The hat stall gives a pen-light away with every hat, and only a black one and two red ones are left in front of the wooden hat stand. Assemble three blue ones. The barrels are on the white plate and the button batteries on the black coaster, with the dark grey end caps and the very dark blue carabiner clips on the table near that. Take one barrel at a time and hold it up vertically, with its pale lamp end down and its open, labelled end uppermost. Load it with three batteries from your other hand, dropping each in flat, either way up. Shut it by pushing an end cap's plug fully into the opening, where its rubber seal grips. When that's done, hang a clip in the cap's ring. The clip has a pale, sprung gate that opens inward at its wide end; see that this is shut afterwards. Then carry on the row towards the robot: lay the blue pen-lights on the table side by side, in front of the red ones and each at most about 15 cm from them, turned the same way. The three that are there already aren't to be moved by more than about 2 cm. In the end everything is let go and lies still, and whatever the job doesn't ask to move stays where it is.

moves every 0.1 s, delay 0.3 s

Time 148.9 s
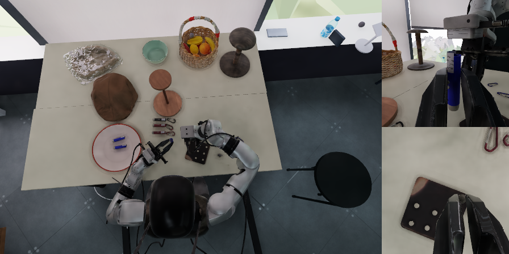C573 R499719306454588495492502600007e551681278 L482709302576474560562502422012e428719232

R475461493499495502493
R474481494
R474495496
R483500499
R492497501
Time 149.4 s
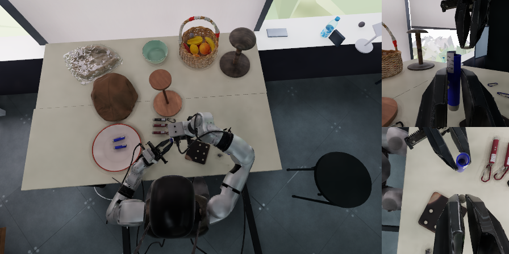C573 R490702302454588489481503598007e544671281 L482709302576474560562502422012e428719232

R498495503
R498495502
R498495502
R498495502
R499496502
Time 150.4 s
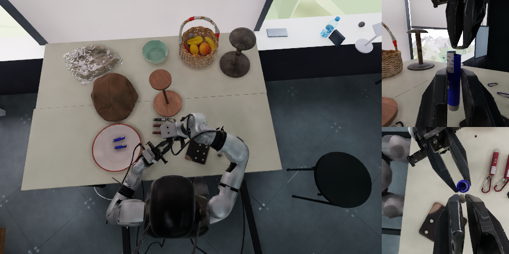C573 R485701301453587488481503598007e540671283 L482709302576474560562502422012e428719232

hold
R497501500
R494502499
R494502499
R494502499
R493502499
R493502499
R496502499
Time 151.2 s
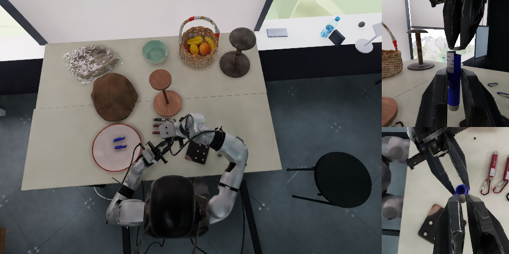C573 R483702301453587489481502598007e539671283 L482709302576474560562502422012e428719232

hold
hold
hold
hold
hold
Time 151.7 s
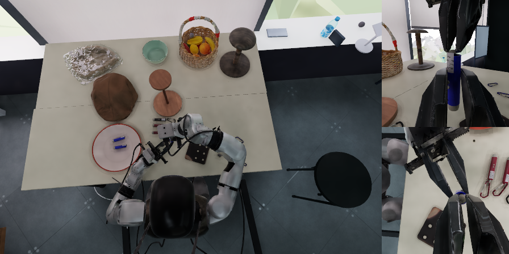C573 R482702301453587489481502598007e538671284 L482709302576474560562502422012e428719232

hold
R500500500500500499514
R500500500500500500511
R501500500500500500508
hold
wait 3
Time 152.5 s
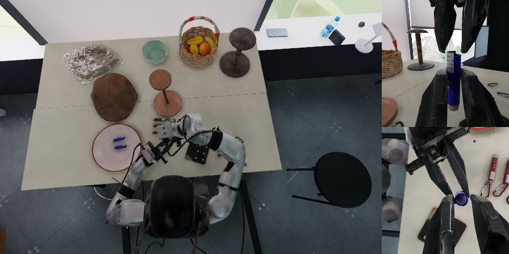C573 R481702301453588489481502598017e538671284 L482709302576474560562502422012e428719232

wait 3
R518496503
R535492505500501500500
R547508505500505499500
R546526501500506499500
R545537499501507499507
R544536500502507500507
R543535500503507500506
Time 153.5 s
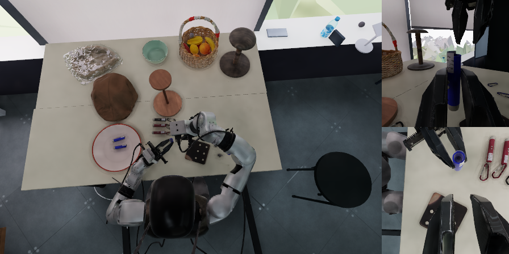C573 R494703303452587490487504599017e547672279 L482709302576474560562502422012e428719232

R543535501503507501500
R543535503503507501500
R544535504503507500500
R543535505503507500500
R542536504503507500500
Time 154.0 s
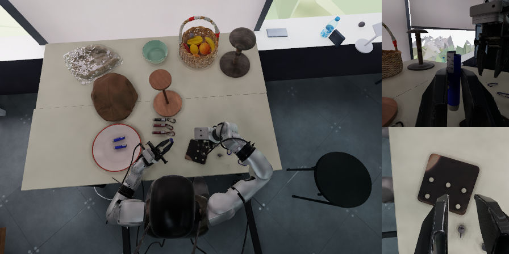C573 R516721302452588496500505600025e562680268 L482709302576474560562502422012e428719232

R528533504502505500500
R516529503
R506517502
R503509500
R502503499
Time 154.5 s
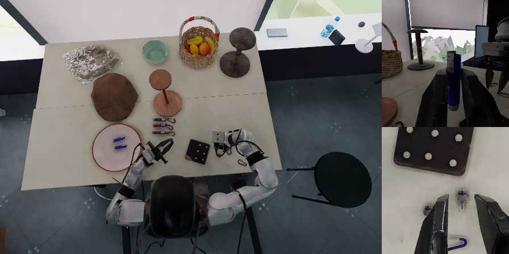C573 R532738304451587503512503599025e567685260 L482709302576474560562502422012e428719232

R501502499
R500502498
R501502498
R500502498
hold
hold
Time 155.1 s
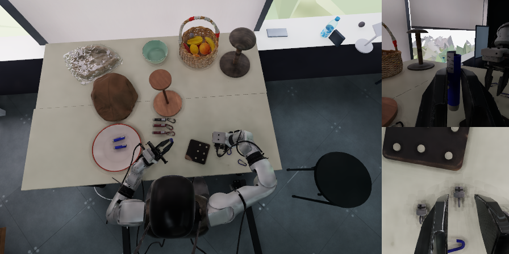C573 R533740304452587504512502599025e567686260 L482709302576474560562502422012e428719232

hold
R501504500
R501507501
R500509501501501500500
R500509501
R499507500
R499506501
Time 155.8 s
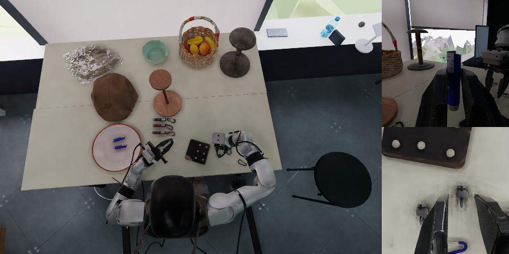C573 R533742304452588504512502599025e567687260 L482709302576474559562502422012e428719232

R500507501
R500505501500501500474
R500502500500501500474
R500500500500500500487
R500500500500500500489
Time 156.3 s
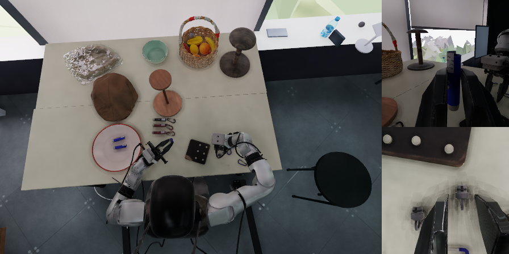C573 R533745304452588505513502599019e566689260 L482709302576474559562502422012e428719232

R500501500499500500489
R500500500500500500489
hold
hold
hold
hold
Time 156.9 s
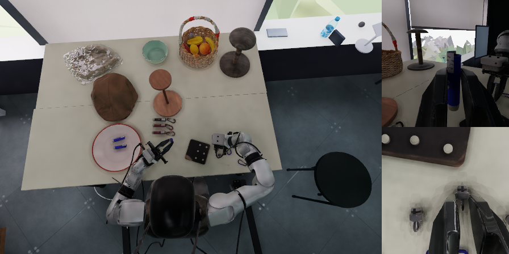C573 R533745304452588505513502599012e566688260 L482709302576474559562502422012e428719232

R498482499
R496465499502498499490
R488460499512488496490
R480466499521477493490
R475474498528470490490
R474474499531468489490
R473474498531468489490
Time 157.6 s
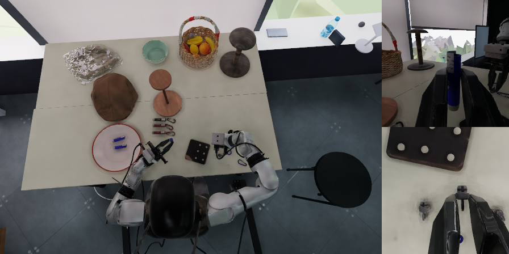C573 R532736303455589508505494600012e568683259 L482709302576474559562502422012e428719232

R473474499531468489490
R473474499531468489490
R473475498531468489490
R474475498531468488490
R474475498531468488490
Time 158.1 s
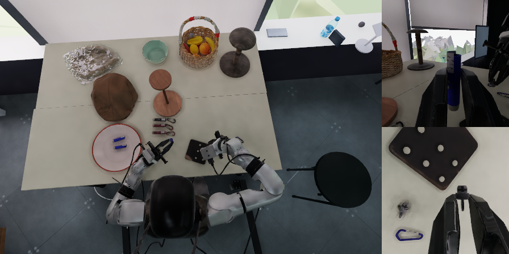C573 R522726301461588527459457580012e569678255 L482709302576474559562502422012e428719232

R474475498531468488490
R475475497531469488490
R474475497531469488490
R474476497531468488490
R474476497530468488490
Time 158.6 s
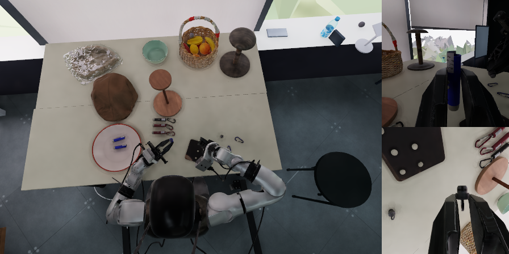C573 R511716300457578546424442527012e569675255 L482709302576474559562502422012e428719232

R475477496530469487490e496506510
R475477496530469488490e495506513
R475477496531469488490
R477479498531470487490
R477481500530470487490
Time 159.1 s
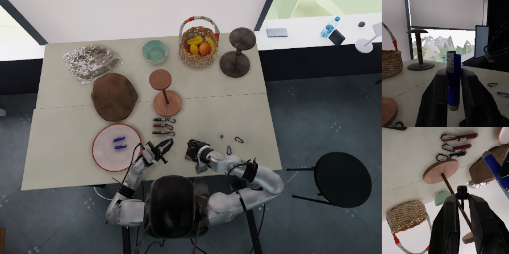C573 R498705297441561554419460457012e568675259 L482709302576474559562502422012e428719232

R478488505522479490490
R478493509515487494490
R478501514507495497490
R480507519503499498490
R488506515
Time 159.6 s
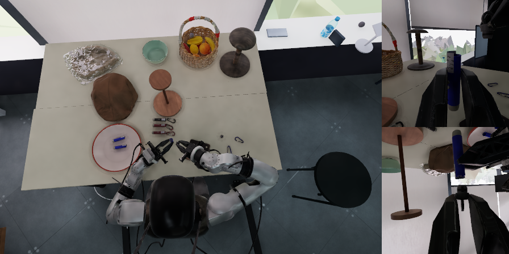C573 R488697296429550549440492421012e564677265 L482709302576474559562502422012e428719232

R496503510
R501500505
R500499503
R499498503
R499498502
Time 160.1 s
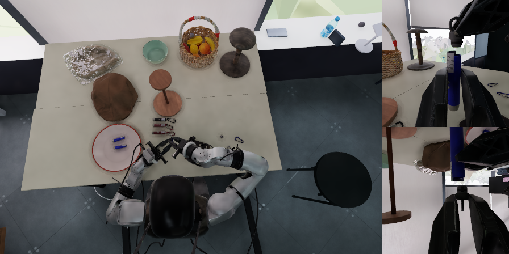C573 R482699300428549549442496418012e558679273 L482709302576474559562502422012e428719232

R500499502
hold
hold
hold
hold
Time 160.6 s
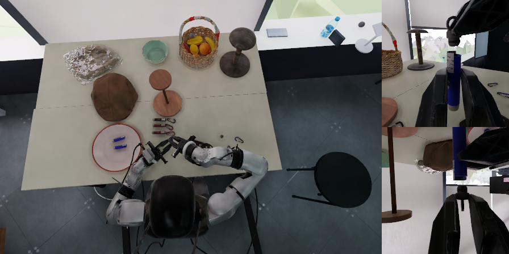C573 R482699301428549549442497419012e558680273 L482709302576474559562502422012e428719232

hold
R500503500
R500506499
R500506499
R499503498
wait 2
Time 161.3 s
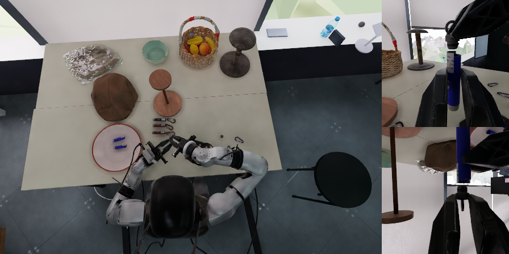C573 R483700302429549550441497419012e558680273 L482709302576474559562502422012e428719232

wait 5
R500501499
R500501498
hold
hold
hold
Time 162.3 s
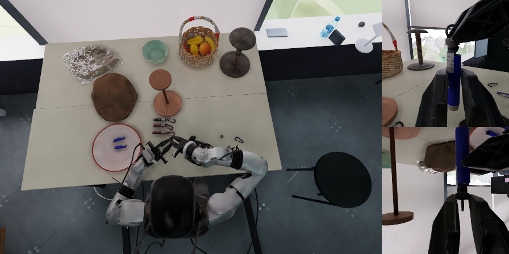C573 R482701301429549550441497419012e558681273 L482709302576474559562502422012e428719232

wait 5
R500502500
R500504500
R500506501
R500506501
R500508500
R500509500
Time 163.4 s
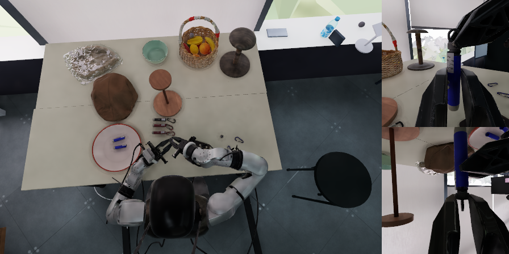C573 R483702301429549550441496420012e558681272 L482709302576474559562502422012e428719232

R500507499 L500498499
R500505499 L500497499
R500505498 L500496499
R500505498 L500496499
R500505498 L500497499
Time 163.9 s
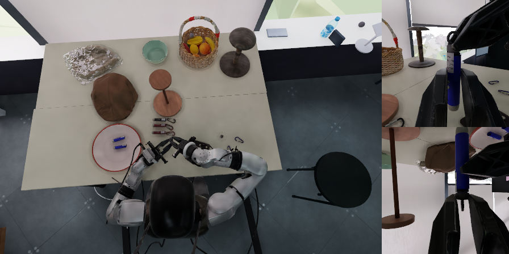C573 R482703302428547551441496420012e559683272 L481710302576475561563502422012e428719232

R500504498 L500497499
R501504498 L501497499
R501504498 L501497499
R501503499 L501497499
R501503499 L500497499
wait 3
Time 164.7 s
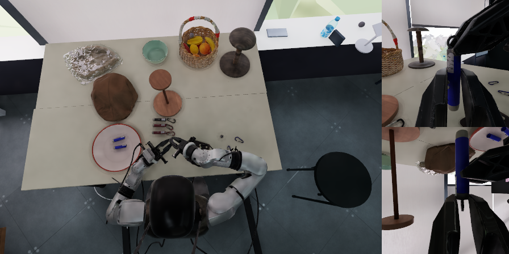C573 R482704301428548551441497419012e558683272 L481709302576475560563502422012e428719232

R500500500
R500499500
R500499500500500500516
R500499501500500500516
R500498501500500500512
R498495500 L500507503497499502490
R498495500 L500507503497499502490
R498495500 L500507502
R498495501 L499506501
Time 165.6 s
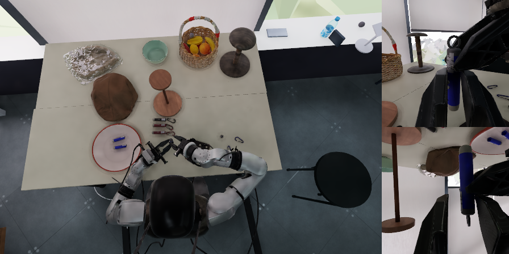C573 R483705302429550550441497420026e559683272 L482707301576472559562504421012e428719232

R505492497 L499505501
R511488492 L500505501
R516486489 L500504501
R515487487 L500503500
R528502493491506495500
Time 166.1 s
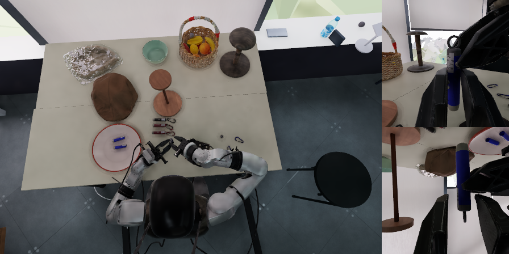C573 R484704301429550550441497419026e559682271 L482708302576473559562503422012e428719232

R541517498482511489500
R551529501474515485500
R553532502472516484500
R554534501471516484500
R556534501472517483500
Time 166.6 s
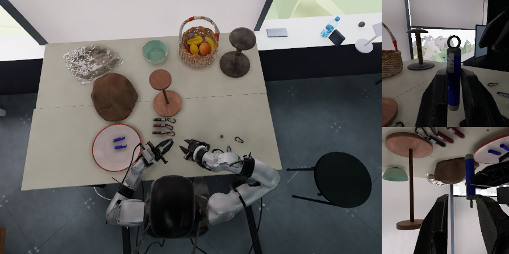C573 R499705298440564548433493426026e566675263 L482708302576474560562503422012e428719232

R558534501472518482500 L500500500500505500490
R557533501471518482500 L500500500500510500490
R556533500471517483500 L500499500500514499490
R558533499471517483500 L499498500500514498490
R559532499472518482500 L498497501501513498490
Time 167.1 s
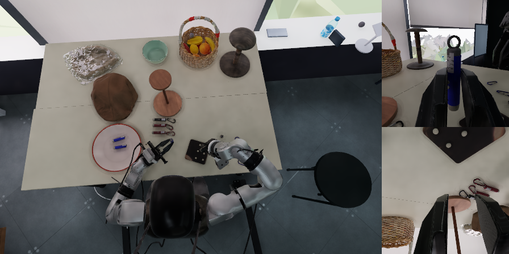C573 R519717299468590530417488446026e565673262 L482709302578475557560503420012e427719233

R558531499472518481500 L497497501501513499490
R548529498477515485500 L497497501500513499490
R541528498483512487500 L497498501500514499490
R532528499492508490500 L498498501500514499490
R520528499497504493500 L498499501500514499490
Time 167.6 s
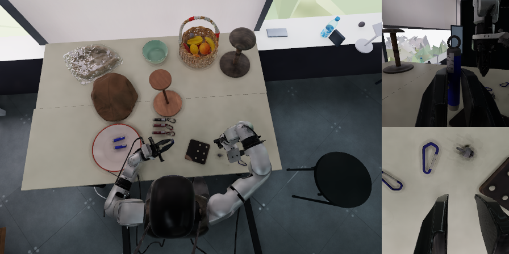C573 R540732300495600491404493473026e558676272 L482709302589475537539503408012e426717240

R511518501500502497500 L498499500499509499490
R506508502 L498499501499504499490
R506502502 L499497501
R505501501 L499497501
R505500501 L499496501
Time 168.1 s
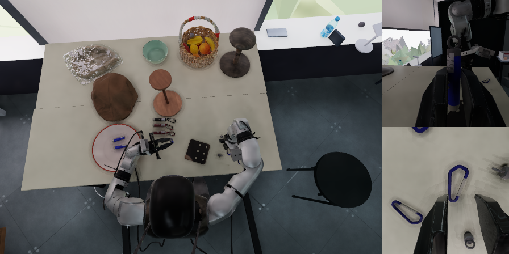C573 R547741300501599484402498478026e554678277 L482709302594475523524502403012e426716246

R504500501 L499496501
R504500500 L499496501
R503500500 L499498501
L499499501
hold
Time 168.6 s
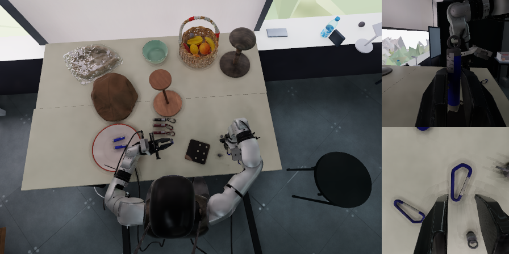C573 R548741300502599484402499479026e553679277 L482709302594474522523502403012e426716246

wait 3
R500504500
R500507500
R500509500
R499509500500501500500
R499507500
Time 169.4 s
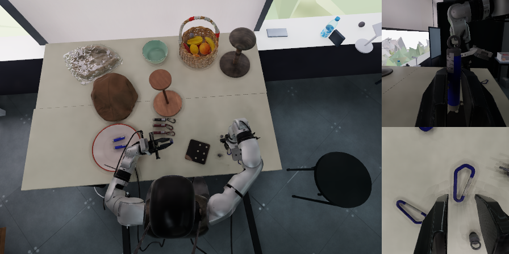C573 R549742300503599484402500479026e553679277 L482709302594474522524502403012e426716246

R499507500e497496503
R498507500e496495503
R498506499
R497505498
R497501500
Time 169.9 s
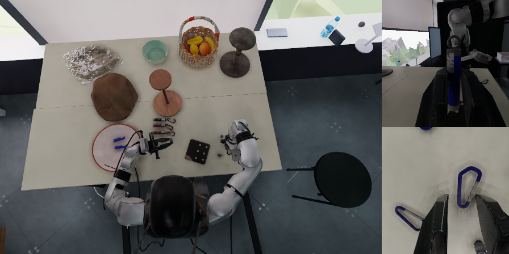C573 R549745301504599485402501480026e553680277 L482709302594474522524502403012e426716246

R497501500
R497501500
R497501500
R497501500
R497501500
R497500500
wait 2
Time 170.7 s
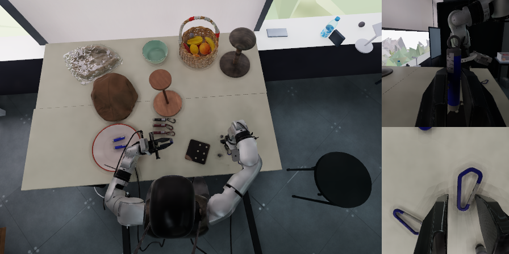C573 R549746300504599484402501480026e553679277 L482709302594474522524502403012e426716246

hold
hold
R501501500
R501501499
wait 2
R503501500500500499473
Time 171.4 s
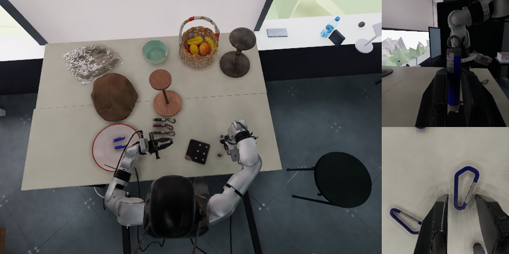C573 R548746300503599484402499480026e552679277 L482709302594474522524502403012e426716246

R502501500500500499473
R504501500500500498486
R505501500500500498489
R504501500500500498489
R504501500500500498489
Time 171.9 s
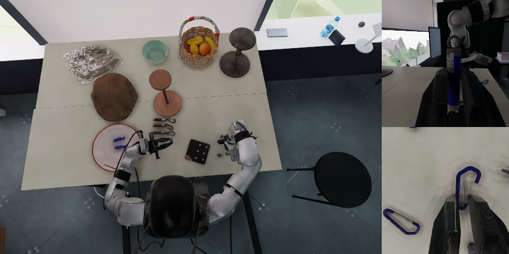C573 R547746300501599484402498480012e552679277 L482709302594474522524502403012e426716246

R503500500
R503500499
hold
hold
hold
hold
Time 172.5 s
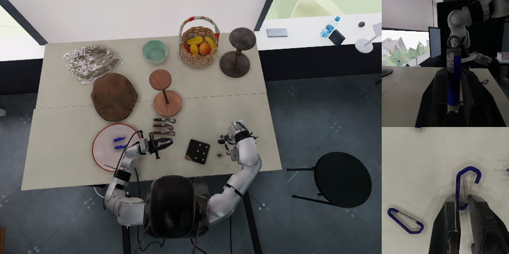C573 R548746300503599484402499480011e552679277 L482709302594474522524502403012e426716246

R496481499500502500490
R492462499500504500490
R468450498499514504490
R449453497499522505490
R439458494498529506490
R438463491496533505490
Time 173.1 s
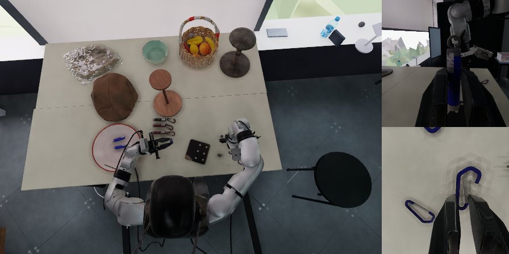C573 R549738301507599486402505483011e552674277 L482709302594474522524502403012e426716246

R440464491496533505490
R440463493497533504490
R440461495498532504490e486477493
R439460497499532504490e483480494
R436457498500531505490
